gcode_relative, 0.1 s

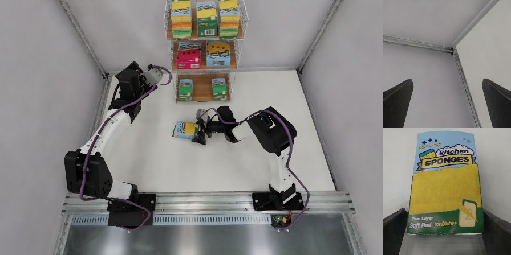R 330 33 27, 16 93 -33, 98 -17 -2, 85. L 450 284 283, 95 8 -30, -22 -53 -82, 85. Camera -158 15 939, 49 3 -87, 0 -100 -4

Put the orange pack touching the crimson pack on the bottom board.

T1 G91 G1 X0.0 Y0.2 Z0.4 A0.0 B0.0 C0.0 S85.8
T2 G91 G1 X0.0 Y0.0 Z0.0 A0.0 B0.0 C0.0 S86.0
